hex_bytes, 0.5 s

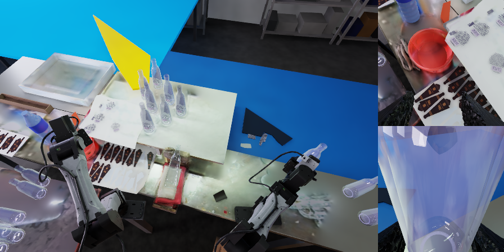R 499 807 356, 67 31 68, 72 -1 -70, 62. L -463 683 400, -45 72 52, 76 0 65, 51. Camera 960, -1 82 57, 100 1 0

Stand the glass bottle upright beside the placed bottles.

71BB6A88B5237EE8D2C6B81E50D966A268075CB732
